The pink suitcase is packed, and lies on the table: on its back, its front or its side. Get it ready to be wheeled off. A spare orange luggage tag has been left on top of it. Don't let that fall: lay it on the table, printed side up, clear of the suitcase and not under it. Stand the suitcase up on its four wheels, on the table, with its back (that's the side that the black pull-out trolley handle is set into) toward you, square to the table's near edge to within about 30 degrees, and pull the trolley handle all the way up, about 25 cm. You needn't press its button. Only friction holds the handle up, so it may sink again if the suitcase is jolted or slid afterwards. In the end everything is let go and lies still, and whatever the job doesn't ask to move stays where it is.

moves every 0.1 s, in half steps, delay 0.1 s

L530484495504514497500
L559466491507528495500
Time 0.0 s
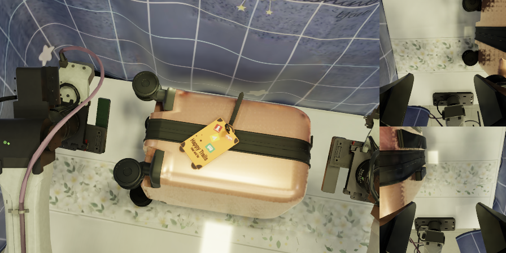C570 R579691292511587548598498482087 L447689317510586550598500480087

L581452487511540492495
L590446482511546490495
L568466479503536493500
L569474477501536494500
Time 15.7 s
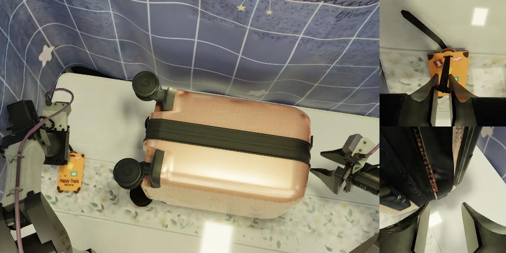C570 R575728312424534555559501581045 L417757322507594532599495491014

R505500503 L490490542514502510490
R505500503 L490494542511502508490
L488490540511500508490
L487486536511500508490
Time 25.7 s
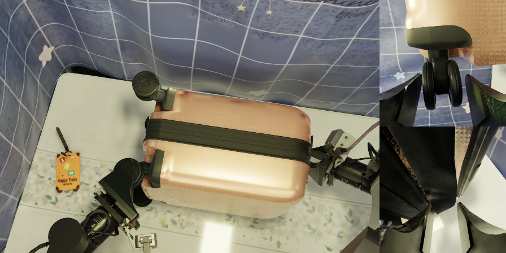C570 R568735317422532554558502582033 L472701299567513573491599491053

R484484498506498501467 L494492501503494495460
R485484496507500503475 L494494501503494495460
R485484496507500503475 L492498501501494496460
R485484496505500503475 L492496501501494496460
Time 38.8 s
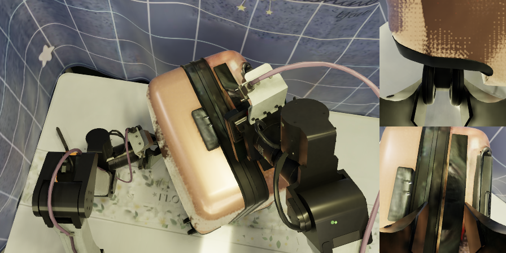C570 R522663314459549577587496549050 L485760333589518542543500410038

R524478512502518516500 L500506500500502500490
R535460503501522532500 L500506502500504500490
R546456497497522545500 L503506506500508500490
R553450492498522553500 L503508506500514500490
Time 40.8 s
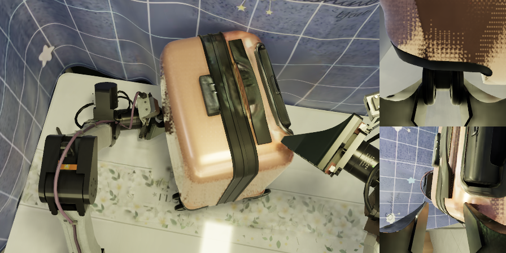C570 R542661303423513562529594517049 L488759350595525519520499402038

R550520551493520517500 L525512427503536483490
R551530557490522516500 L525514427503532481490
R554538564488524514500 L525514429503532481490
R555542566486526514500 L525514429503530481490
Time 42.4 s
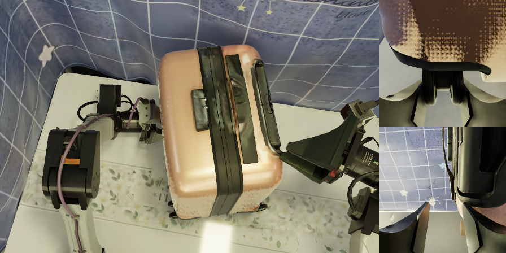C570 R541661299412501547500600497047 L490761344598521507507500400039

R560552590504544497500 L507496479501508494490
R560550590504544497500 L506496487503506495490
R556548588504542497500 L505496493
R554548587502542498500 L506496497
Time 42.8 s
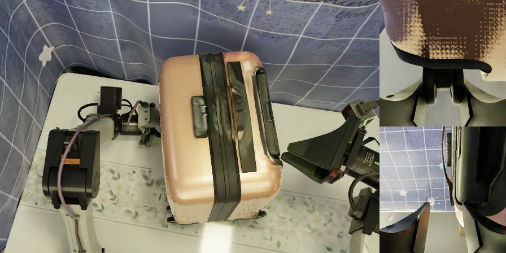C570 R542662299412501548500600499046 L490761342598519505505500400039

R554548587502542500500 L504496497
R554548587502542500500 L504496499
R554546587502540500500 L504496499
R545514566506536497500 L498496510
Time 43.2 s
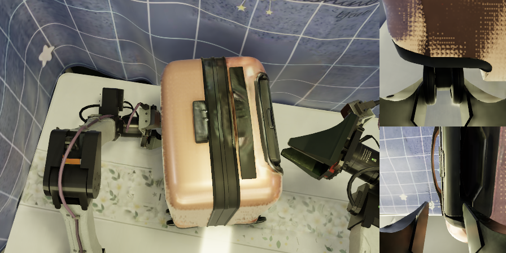C570 R546672307415502553497600491049 L493761338599516500500499400038

R525478533517530491500 L482496527505492503490
R515470520517522491500 L475498536505488507490
R508472513513516492500 L475498536505488507490
R505476507509510495500 L477498534503490508490
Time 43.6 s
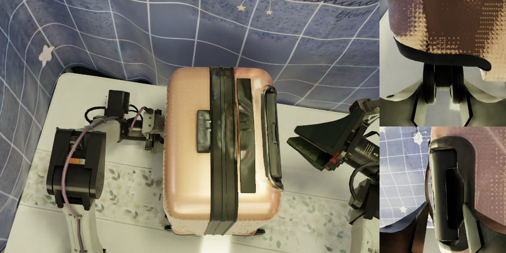C570 R549671311421502561499600496049 L494761337599515498499499400038

R503480504506506497500 L482498527503492506490
R502490502 L491498522503494506490
R500496500 L500498516503498506490
L504498512
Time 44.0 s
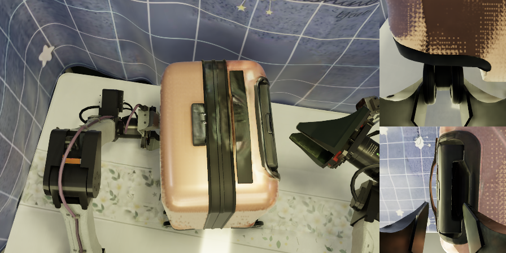C570 R549669311423501563501600499049 L491761340599516502502499400038

L503498508
L503498504
hold
L502498498
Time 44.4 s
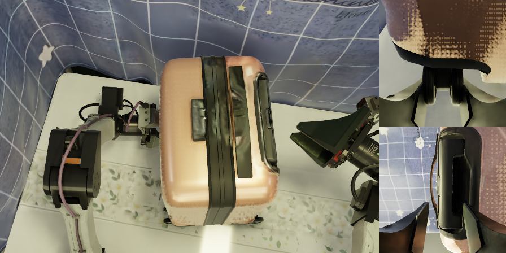C570 R549669311423501563501600499049 L491761341598518503503500400038

L502498498
L502498498
L501498496
L501498496
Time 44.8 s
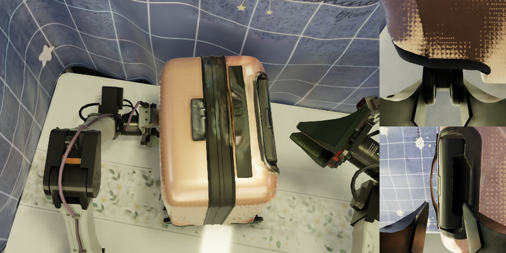C570 R549669311423501563501600499049 L491761341598518503503500400038

L501498496
L502498498
L502498498
R480500503500492500500
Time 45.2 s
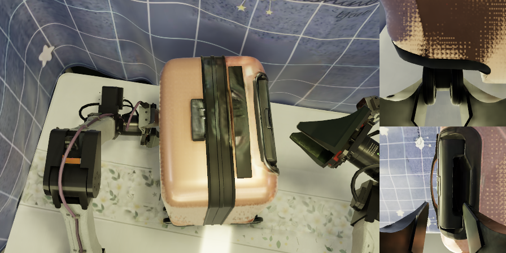C570 R549669311423501563501600499049 L491761341598518503503500400038

R460498506500486500500
R449498508498480500500
R443502513498476500500
R462510514494484503500
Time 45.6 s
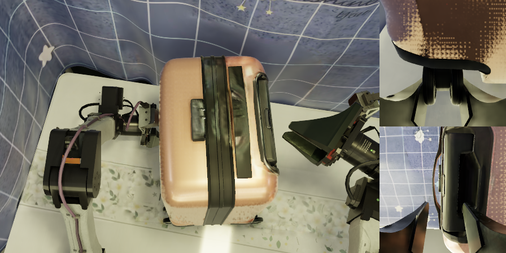C570 R543666311418501557502600502049 L491761341598518503503500400038

R468518517492484503500
R472518516492484503500
R472516514494482501500
R474514512496482501500
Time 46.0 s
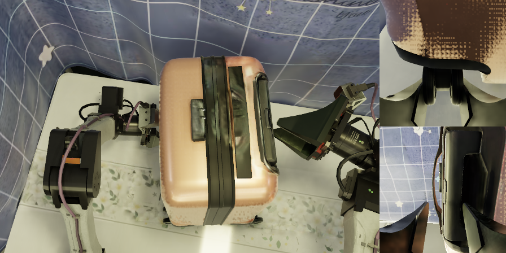C570 R539667313415501552501600500049 L491761341598518503503500400038

R475512508496482501500
R473516508496482501500
R473518508496482501500
R479518507496484501500
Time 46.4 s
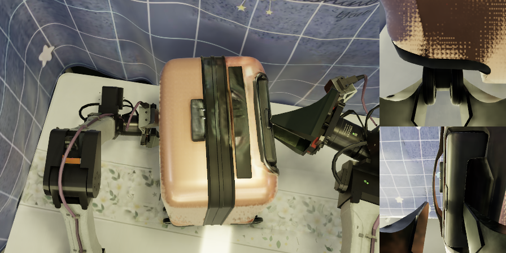C570 R536666314412501547501600500049 L491761341598518503503500400038

R483516507496488501500
R485514506496492501500
R485514506496492501460
R489516506496494501460
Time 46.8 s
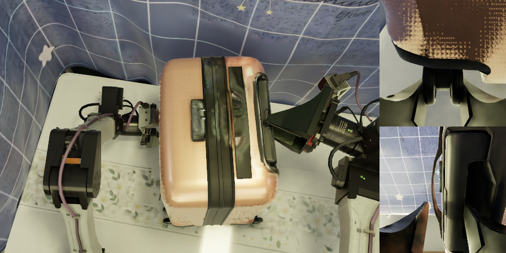C570 R534667314410501544501600500034 L491761341598518503503500400038

R489514506496494501466
R489512506498496500476
R491510505498496500476
R491510505498496500476
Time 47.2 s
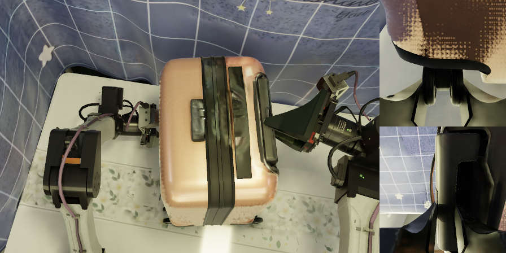C570 R534667314410501543501600500024 L491761341598518503503500400038

R491510505
R491510505
R494508503 L504500497
R496506501 L507500495
R496504501 L507500495
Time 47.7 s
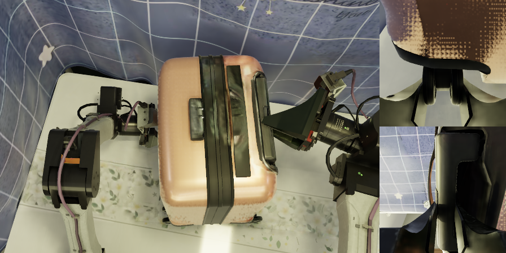C570 R534668314410501543501600500024 L490761342598518504504500400038

R496504501 L507500495
R496504501 L507500495
R496504501 L507500495
R496504499 L507500495
R496504499 L505500495
R496504499 L505500495
R496504499 L506500497
R496504499 L505500495
R498504498 L506500497
R498504498 L505500495
R496504499 L505500495500500500519
R496504501 L505500495500500500519
R498504500 L506500497500500500518
R498502498 L502502498494498503500
R498502498 L501502496490498504500
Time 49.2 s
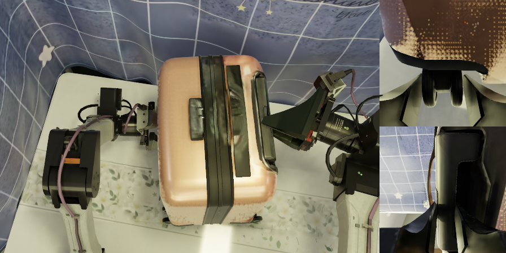C570 R533668314409501542501600500024 L491761342599515504503505400055

L501504496489498506500
L501504496489498506500
L501504496489498506500
L502502498491498505500
L479498497489496506500
L457492497487494506500
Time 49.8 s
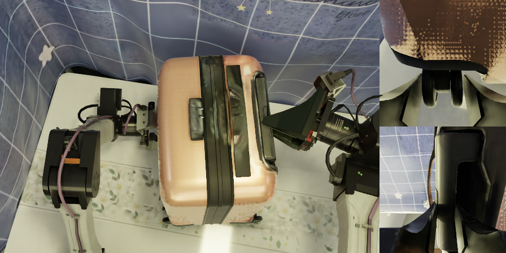C570 R533668314409501542501600500024 L491761341599515504503505400055

R499502496498504502490 L433484496487490508500
R501502496498508502490 L411476502487484508500
R511502490498518500490 L405468499488476516506
R520498483498526500490 L404462493490470526506
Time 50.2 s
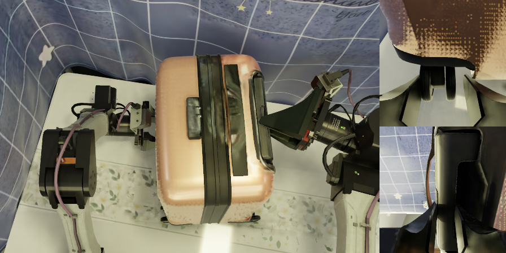C570 R532669315409501542501600500024 L485756340599513505504501400058

R531486475498538500490 L405458488491466534507
R538480474496550503490 L409462486486464539500
R547462475498556502490 L411478489480460544505
R556446481498564502490 L410494492473454549500
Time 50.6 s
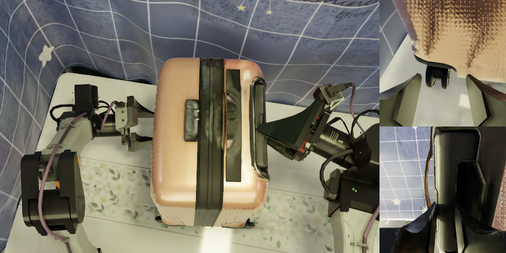C570 R532669310415502553502600499024 L479739337597517514513507401065

R565424488498570502490 L408500492469450551500
R568412492498574502490 L404496497471448551500
R570398495498574502490 L413518503474456542500
R570384495501572504490 L420544504473462535500
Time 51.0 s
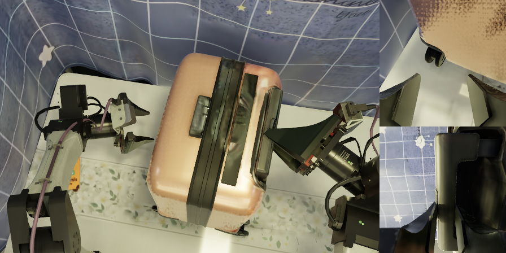C570 R535660307430503571502600498024 L476728335593528525524508403067

R564402494501562504490 L428566507472468531500
R563404490503560504490 L431568509474470528500
R561396487503558506490 L433564510476472528500
R556398483505554505490 L433562510478472528500
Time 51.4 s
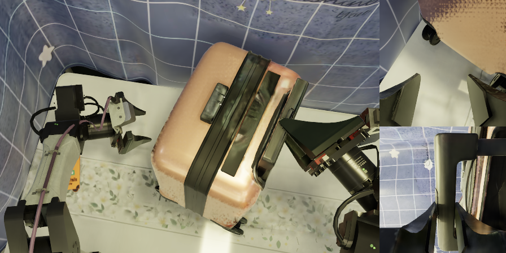C570 R540649308446504584503600496024 L474729334591532527527504404067

R554392480509556507490 L441558509482476525500
R554388480511556508490 L457550509485482523500
R552392480513554508490 L473542506489488520500
R549382478517554507490 L481532507494492515500
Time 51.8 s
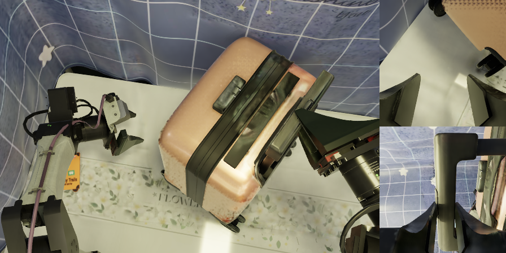C570 R543638307463505593502600496024 L468734335587539531535499406067

R550376480521556507490 L485520506498494512500
R548384482521552507490 L491512505499496508500
R554378480525558506490 L495504505
R557366477529564506490 L497502505
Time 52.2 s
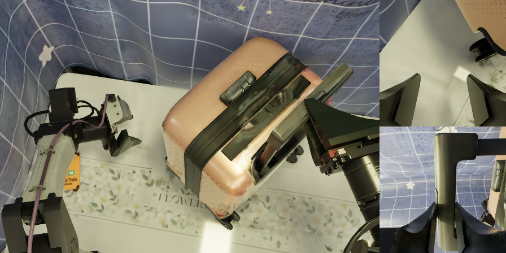C570 R544628307477505597501600495024 L467736335584544533537499407067

R557382477529556506490
R563382476531560503490 L501496504
R564380472535564503490 L500496502
R564384470535560501490 L500496502
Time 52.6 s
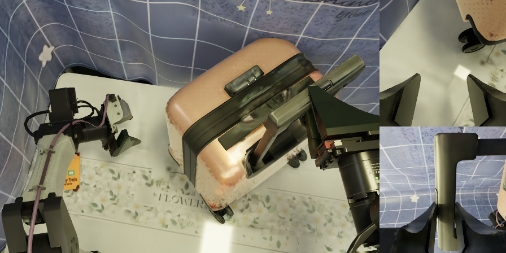C570 R543621309494505600501600495024 L467737335583544533537499407067

R566386470535564501490 L500496502
R566384466536568498490 L500496502
R569392463536560498490 L502496502
R569402463536564496490
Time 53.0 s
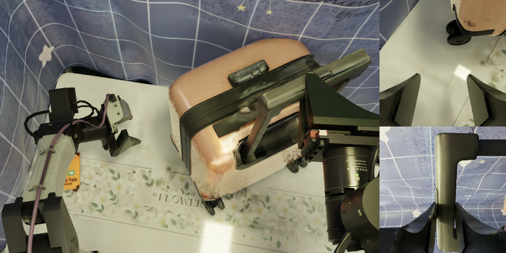C570 R540616310510503599502600497024 L467737335583544533537499407067

R567408461534568497490
R569408463534574497490
R568414469532570497490
R574418470528564498490
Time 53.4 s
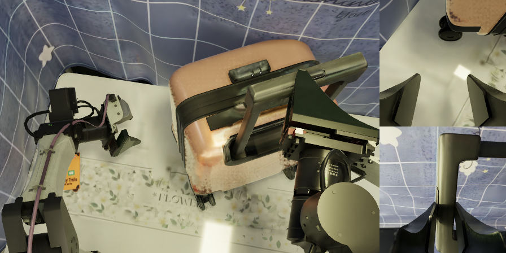C570 R537613309528498596505600501025 L467737335583544533537499407067

R575428472524560500490
R573434473523558503490
R570436469521550503490
R566438468521542505490
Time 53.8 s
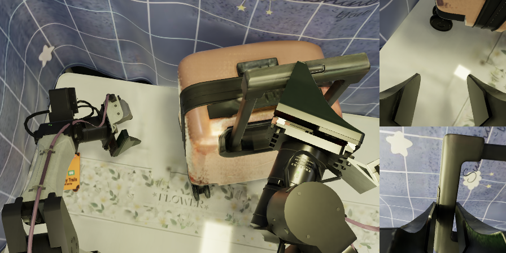C570 R538612310547494588509600502026 L467737335583544533537499407067

R566442466519530505490
R558446469517520505490
R552448470517512505490
R544452473517506505490
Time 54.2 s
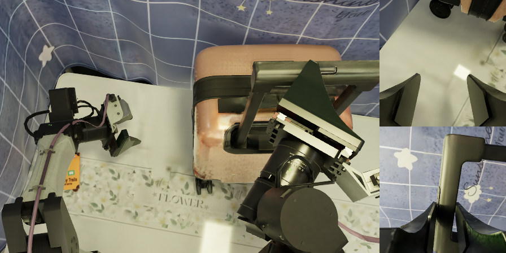C570 R541610309557492582510599502026 L467737335583544533537499407067

R539454476517504505490
R533456477517500505490
R529460479515500506490
R525466480513498506490
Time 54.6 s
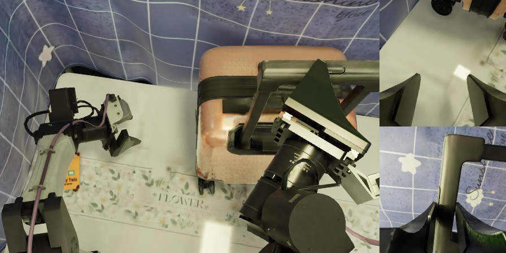C570 R544608308559491581510599504027 L467737335583544533537498407067

R516472483513498506490
R506478487511496506490
R497482494509494507490
R490486502509492507490
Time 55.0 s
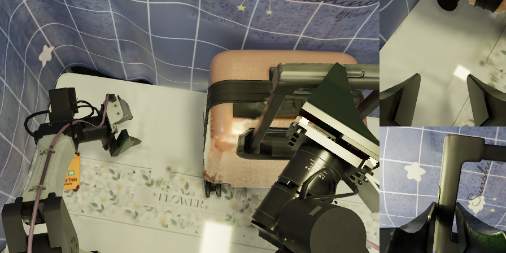C570 R547606306560490579511599505027 L467737335584544533537498407067

R490486502509492507490
R490486502509492505490
R490486502509492505490
R490488502509494505490
R492488501509494505490
R492488501509494505490
R492488501509494505490
R492488501507494505490
R494488501507496505490
R498488498507496505490
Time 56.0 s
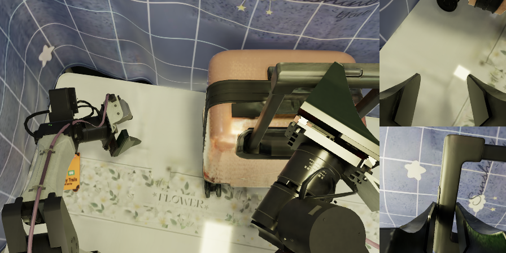C570 R546606307559489580511599506027 L467737335584544533537498407067

R501488496507498505490
R507490493505500505490
R511490490505502505490
R511490490505502505490
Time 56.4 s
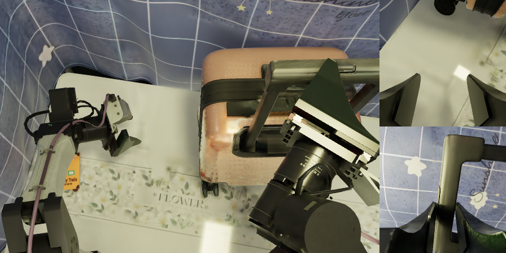C570 R545606308557489581510599507027 L467737335584544533537498407067

R511490490505502505490
R509492493505502505507
R505496495505502505500
R504498497505502505514
R502500500505504505500
R508508499501506504505
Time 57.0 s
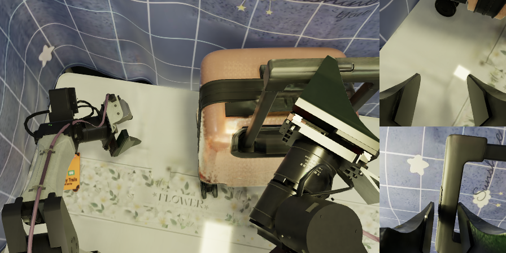C570 R544604308555486582509599511042 L467737335584544533537498407067

R510518500496508501500
R510518500494510501518
R510518498494508501519
R512522498492510499512
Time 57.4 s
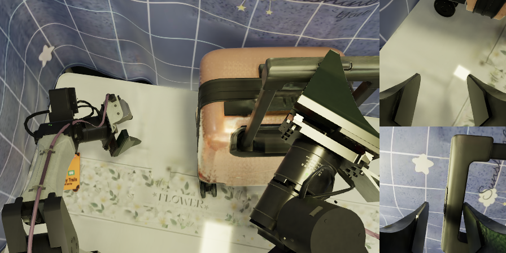C570 R543602307554484583506599515061 L467737335584544533537498407067

R512532502487512496500
R512532502485512496500
R511532504485512496500
R510532488485508496504
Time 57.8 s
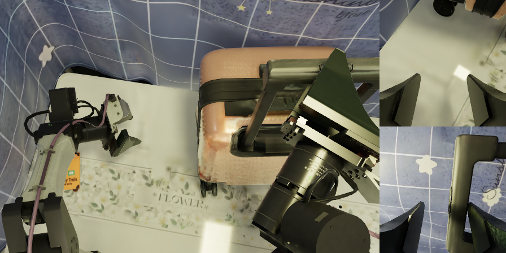C570 R544602307554484582506599516062 L467737335584544533537498407067

R512532472485502494500
R512532460485498492509
R507534465482498491506
R500536476480498489500
